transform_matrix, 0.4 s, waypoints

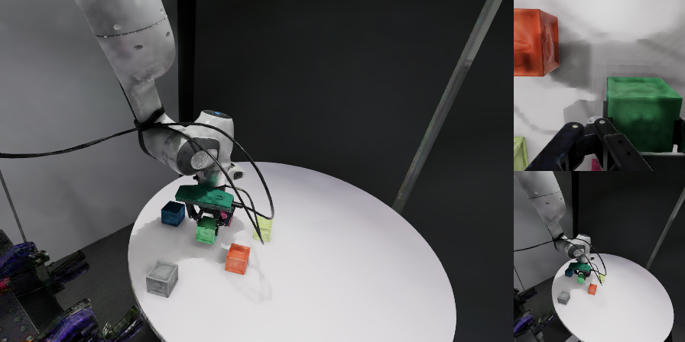R 557 -69 51, -3 -1 -100, -45 89 1, 50. Camera 120 -480 573, 75 47 -46, 59 -80 13
matrix: -0.893 -0.449 -0.031 0.557 -0.449 0.893 -0.008 -0.069 0.032 0.007 -0.999 0.051; gripper: 0.050

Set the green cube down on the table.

matrix: -0.885 -0.465 -0.005 0.570 -0.465 0.885 0.001 -0.070 0.004 0.003 -1.000 0.029; gripper: 0.011
